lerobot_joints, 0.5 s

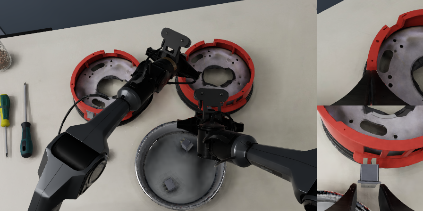R joints 46 101 -49 -47 38 91, 328 -149 60, 53 -9 -84, -19 -98 -1, 24. L joints -33 145 -118 -1 19 0, 522 -111 85, 61 -48 -63, -62 -78 -1, 0. Camera 14 -12 852, 43 -1 -90, -12 -99 -4
{"right_j1.pos": 46.0, "right_j2.pos": 100.9, "right_j3.pos": -48.5, "right_j4.pos": -46.6, "right_j5.pos": 38.0, "right_j6.pos": 91.0, "right_grip.pos": 24, "left_j1.pos": -32.9, "left_j2.pos": 144.7, "left_j3.pos": -118.0, "left_j4.pos": -0.9, "left_j5.pos": 19.1, "left_j6.pos": 0.3, "left_grip.pos": 0}

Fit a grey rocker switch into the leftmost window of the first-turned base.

{"right_j1.pos": 44.4, "right_j2.pos": 101.9, "right_j3.pos": -49.8, "right_j4.pos": -46.9, "right_j5.pos": 38.1, "right_j6.pos": 91.1, "right_grip.pos": 0, "left_j1.pos": -32.8, "left_j2.pos": 144.7, "left_j3.pos": -118.0, "left_j4.pos": -1.0, "left_j5.pos": 19.0, "left_j6.pos": 0.3, "left_grip.pos": 0}
